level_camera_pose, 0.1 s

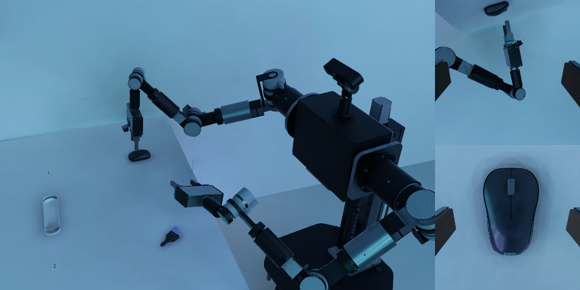R -371 1170 1729, -10 99 -4, -33 0 94, 73. L -125 1064 1311, -51 22 83, -85 -31 -44, 74. Base. Camera 1255, 0 56 83, 100 0 0
R407792682490599496467500594073 L469766578449522583415469456074 B500500500

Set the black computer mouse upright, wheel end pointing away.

R407792682490599496467500594074 L469766578449522583415469456073
